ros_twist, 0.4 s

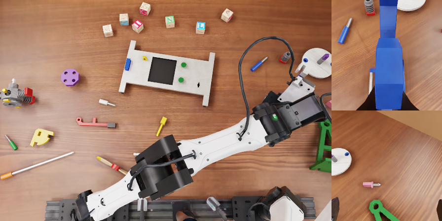R 209 -483 236, 52 -59 -61, -75 -66 0, 95. L 289 -290 142, 57 -41 -71, -60 -80 -1, 12. Camera 37 35 886, 30 0 -95, -1 -100 -1

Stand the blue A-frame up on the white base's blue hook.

right_twist: {linear: {x: 0.000, y: 0.000, z: 0.000}, angular: {x: 0.00, y: 0.00, z: 0.00}}
right_gripper: {position: 0.095}
left_twist: {linear: {x: 0.121, y: 0.106, z: 0.050}, angular: {x: -0.15, y: 0.15, z: 0.20}}
left_gripper: {position: 0.000}
